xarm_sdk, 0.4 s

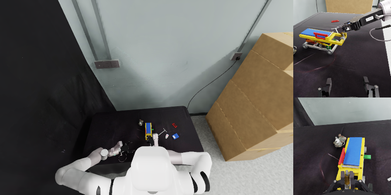R 408 -18 99, 89 26 -37, 20 -96 -17, 11. L 341 153 60, 31 -89 -34, -95 -33 1, 70. Camera -58 14 1181, 67 -3 -74, -7 -100 -3
right.set_servo_cartesian([408.3, -17.9, 98.7, -155.3, -65.7, -10.8])
right.set_gripper_position(127)
left.set_servo_cartesian([340.7, 153.4, 60.0, 179.0, -69.9, -70.0])
left.set_gripper_position(837)

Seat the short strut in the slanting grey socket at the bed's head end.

right.set_servo_cartesian([406.5, -18.1, 96.1, -155.1, -65.6, -11.0])
right.set_gripper_position(0)
left.set_servo_cartesian([340.7, 153.3, 60.0, 179.1, -69.9, -70.0])
left.set_gripper_position(850)
